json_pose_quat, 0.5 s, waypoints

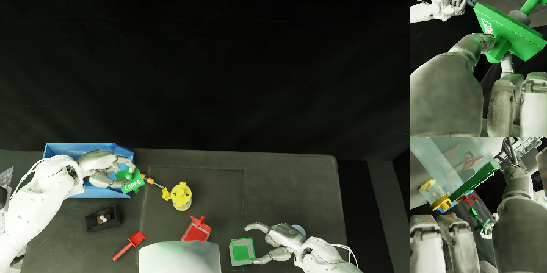R 289 -213 128, -15 76 -63, -98 -18 2, 91, tips -67 -42 197, -69 -150 196, -28 -80 96, -7 -84 89, 10 -90 78. L 457 192 303, -18 -68 -71, 97 -25 0, 18, tips -41 81 192, -41 107 192, -26 77 97, -6 78 93, 13 85 83. Camera 68 -38 1311, 47 0 -88, 1 -100 1
{"right": {"position": [0.289, -0.213, 0.128], "rotation": [0.269, -0.692, 0.581, 0.334], "gripper": 0.091, "thumb": [-0.067, -0.042, 0.197], "index": [-0.069, -0.150, 0.196], "middle": [-0.028, -0.080, 0.096], "ring": [-0.007, -0.084, 0.089], "little": [0.010, -0.090, 0.078]}, "left": {"position": [0.457, 0.192, 0.303], "rotation": [0.231, 0.730, 0.569, -0.300], "gripper": 0.018, "thumb": [-0.041, 0.081, 0.192], "index": [-0.041, 0.107, 0.192], "middle": [-0.026, 0.077, 0.097], "ring": [-0.006, 0.078, 0.093], "little": [0.013, 0.085, 0.083]}}

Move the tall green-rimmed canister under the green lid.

{"right": {"position": [0.283, -0.211, 0.116], "rotation": [0.269, -0.693, 0.581, 0.331], "gripper": 0.094}, "left": {"position": [0.457, 0.191, 0.304], "gripper": 0.001, "thumb": [-0.041, 0.080, 0.192]}}
